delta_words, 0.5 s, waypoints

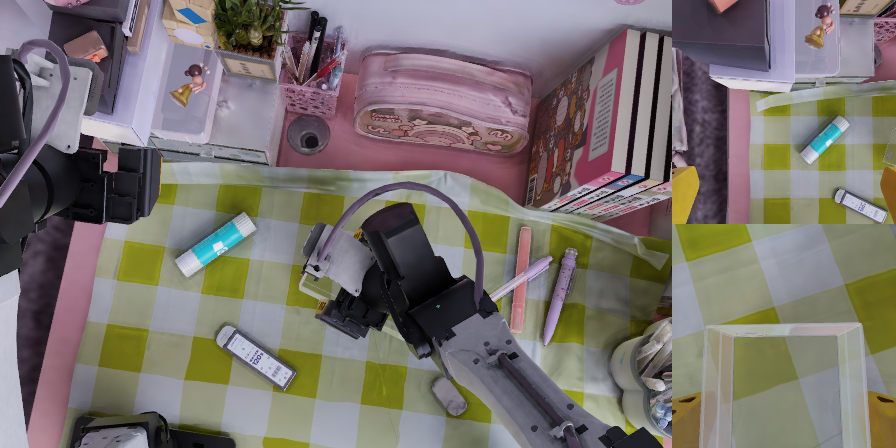R 7 909 142, -52 82 25, 44 0 90, 70. L -231 659 210, 8 89 45, 99 -1 -14, 94. Camera 955, 0 97 22, 100 0 0

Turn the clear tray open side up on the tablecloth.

R right 3 up 65 tipnear 1 cw 4 tipleft 15 close 10 L right 0
